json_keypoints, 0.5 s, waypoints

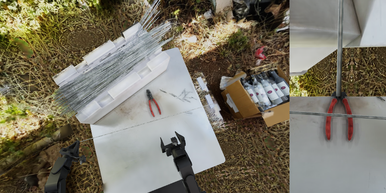R 432 -223 144, 82 3 -57, 3 -100 0, 86. L 572 283 112, 72 -48 -51, -57 2 -82, 3. Camera 473 -104 1029, 24 -7 -97, -33 -94 -1
{"right": {"points": [333.1, -226.2, 211.7, 430.1, -169.3, 144.0, 433.7, -275.7, 143.5]}, "left": {"points": [486.1, 340.4, 172.8, 565.7, 283.5, 102.5, 578.7, 283.0, 121.3]}}

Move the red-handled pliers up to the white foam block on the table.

{"right": {"points": [321.6, -234.4, 226.0, 421.0, -178.1, 160.8, 423.7, -286.1, 161.2]}, "left": {"points": [501.4, 373.1, 123.2, 564.5, 312.7, 40.3, 578.4, 311.0, 54.5]}}
